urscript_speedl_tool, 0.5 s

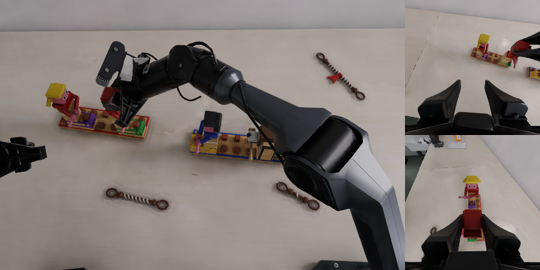R -188 537 377, -75 64 15, 18 -2 98, 38. L -333 491 229, -8 82 57, 99 0 14, 52. Camera 698, 0 88 47, 100 0 0

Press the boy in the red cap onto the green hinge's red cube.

speedl(in_tool([-0.010, -0.001, 0.007, 0.00, 0.00, 0.00]), a=5) # right
rq_move(255) # right
speedl(in_tool([0.000, 0.000, 0.000, 0.00, 0.00, 0.00]), a=5) # left
rq_move(118) # left
